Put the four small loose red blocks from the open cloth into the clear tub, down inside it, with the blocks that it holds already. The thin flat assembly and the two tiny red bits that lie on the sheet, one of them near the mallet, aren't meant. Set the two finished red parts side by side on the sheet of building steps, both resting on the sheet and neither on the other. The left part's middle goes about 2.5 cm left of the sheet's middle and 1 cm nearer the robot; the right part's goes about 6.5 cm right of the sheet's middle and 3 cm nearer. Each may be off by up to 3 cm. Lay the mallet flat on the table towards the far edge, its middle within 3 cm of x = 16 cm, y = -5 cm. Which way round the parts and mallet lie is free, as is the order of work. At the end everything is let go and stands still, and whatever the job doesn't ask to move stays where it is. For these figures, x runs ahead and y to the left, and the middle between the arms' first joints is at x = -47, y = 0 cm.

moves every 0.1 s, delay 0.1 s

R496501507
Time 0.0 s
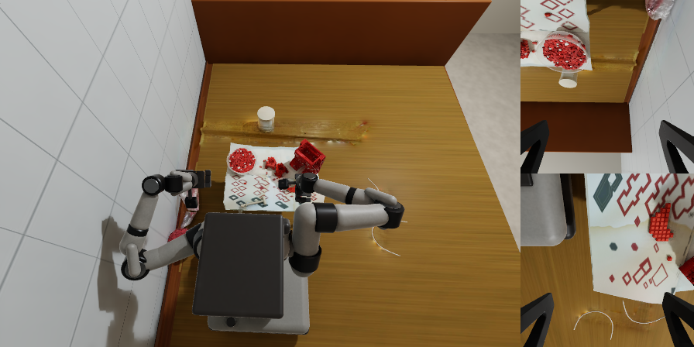C563 R537788370501600500503500600090e590701318 L427742370501583555400501501090e387734282

R493503514
R483506530
R476508543
R467510555501502503489e474526544
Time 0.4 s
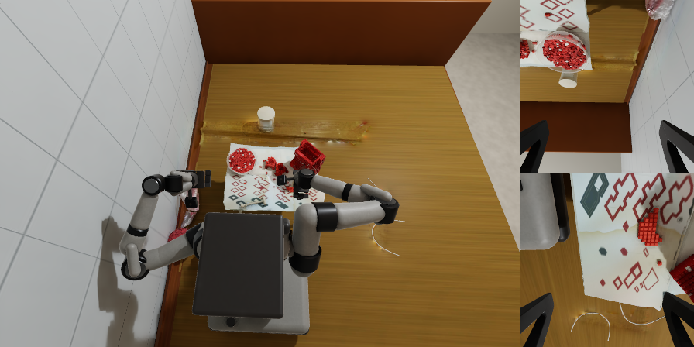C563 R533791380501600500504500600090e586706326 L427742370501583555400501501090e387734282

R462511558501505506489e470529542
R460511561501507509495
R458512560501508511500
R459518554499509511500
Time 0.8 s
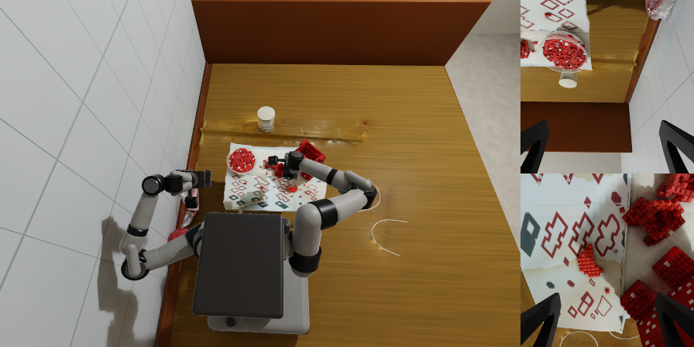C563 R522794407493600505515497599078e575717341 L427742370501583555400501501090e387734282

R458518553500509511500
R460524550501508511500
R463533545501507510500
R474541526499505507500
